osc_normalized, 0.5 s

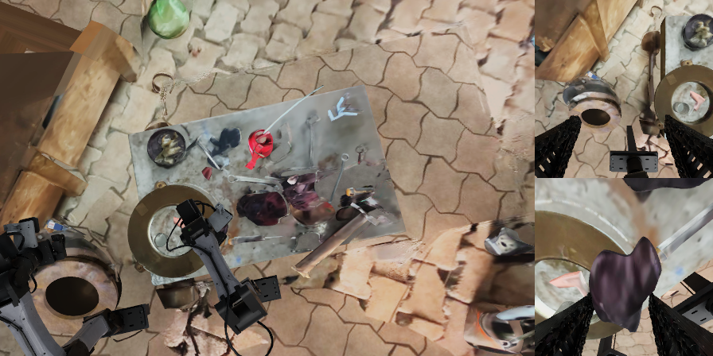R 217 -147 102, 1 -1 -100, -76 -65 0, 62. L 277 281 306, 45 2 -89, 1 -100 -2, 94. Camera 117 -317 1457, 18 -4 -98, -21 -98 0

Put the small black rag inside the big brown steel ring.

[0.101, 0.440, -0.089, -0.007, -0.005, 0.224, 0.54, 0.000, 0.000, 0.000, 0.000, 0.000, 0.000, -1.00]
